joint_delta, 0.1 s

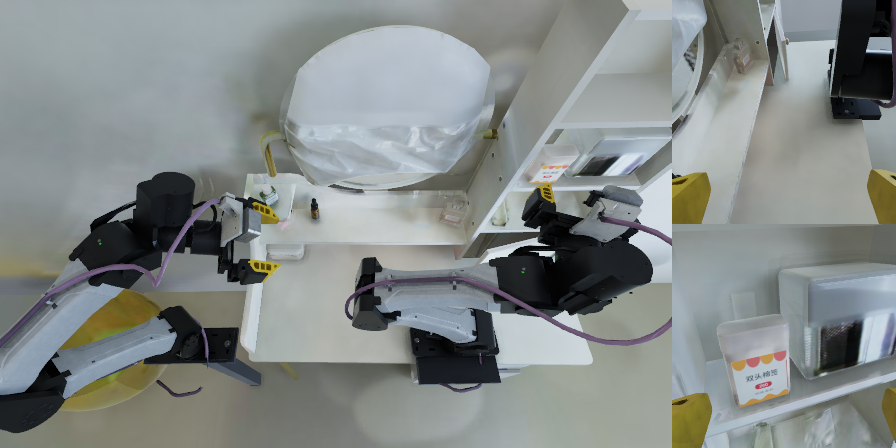R joints -97 28 49 -21 -77 0, 147 -433 394, 94 -33 0, -33 -94 0, 90. L joints -43 46 59 -43 37 24, 111 74 325, 11 -91 -41, -99 -8 -7, 83. Camera -172 -37 878, 50 0 -87, -1 -100 -1

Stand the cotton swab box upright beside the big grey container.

R505500499500509500501 L500500500500500500501
